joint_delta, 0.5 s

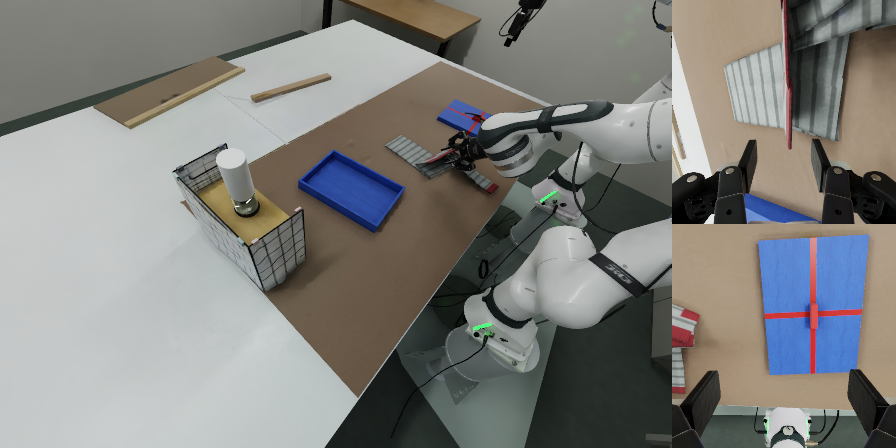R joints -1 -4 2 -92 1 84 -1, 505 -358 362, -6 1 -100, 4 -100 -1, 88. L joints 14 -21 -51 -155 40 178 24, 426 77 108, 64 -15 -75, -73 18 -66, 49. Camera 264 981 717, 32 -49 -81, -74 -66 11

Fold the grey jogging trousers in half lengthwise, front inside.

L573482423497513531464501
